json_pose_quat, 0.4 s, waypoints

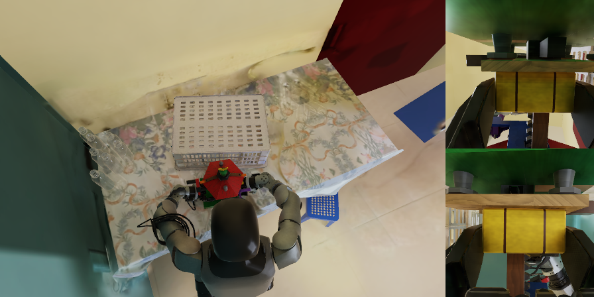R 288 -4 71, 4 86 -50, -100 5 0, 56. L 278 49 67, 12 -91 -39, 99 13 0, 56. Camera -43 47 1163, 43 -3 -90, -6 -100 0
{"right": {"position": [0.288, -0.004, 0.071], "rotation": [0.359, -0.599, 0.627, 0.344], "gripper": 0.056}, "left": {"position": [0.278, 0.049, 0.067], "rotation": [0.416, 0.551, 0.625, -0.365], "gripper": 0.056}}

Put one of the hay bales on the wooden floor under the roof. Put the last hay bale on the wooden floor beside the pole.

{"right": {"position": [0.286, -0.005, 0.068], "rotation": [0.355, -0.597, 0.630, 0.347], "gripper": 0.071}, "left": {"position": [0.278, 0.050, 0.065], "rotation": [0.417, 0.548, 0.627, -0.363], "gripper": 0.072}}
